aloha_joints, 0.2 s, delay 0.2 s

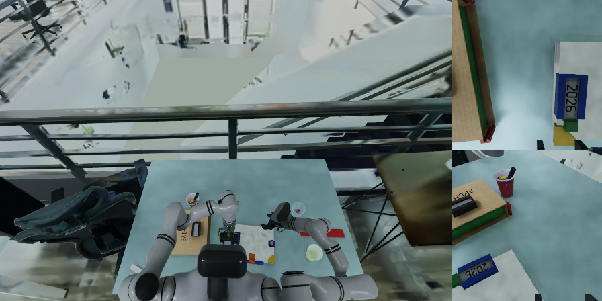R joints 6 74 -92 -109 -96 -69 145, 332 -217 149, 37 50 -79, 80 -60 0, 58. L joints -90 -111 120 60 99 102 -249, 228 -25 127, -23 2 -97, -9 -100 0, 43. Camera -72 -48 1233, 62 4 -78, 2 -100 -3
[-1.563, -1.945, 2.098, 1.042, 1.731, 1.772, -4.346, 0.67, 0.105, 1.283, -1.612, -1.895, -1.673, -1.199, 2.538, 0.90]

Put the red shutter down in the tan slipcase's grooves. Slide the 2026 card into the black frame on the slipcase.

[-1.635, -2.002, 2.090, 0.929, 1.730, 1.747, -4.315, 0.59, -0.087, 1.229, -1.487, -1.910, -1.630, -1.171, 2.538, 0.92]
